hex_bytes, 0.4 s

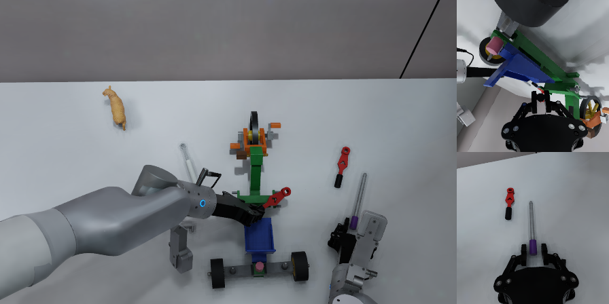R 254 1035 336, 26 51 82, 95 0 -31, 26. L 50 967 346, 67 73 14, -60 42 68, 13. Camera 1052, 0 90 44, 100 0 0

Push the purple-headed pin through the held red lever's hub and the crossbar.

7FD7FF8437FD7FE80BFFF800800800800800800FFF
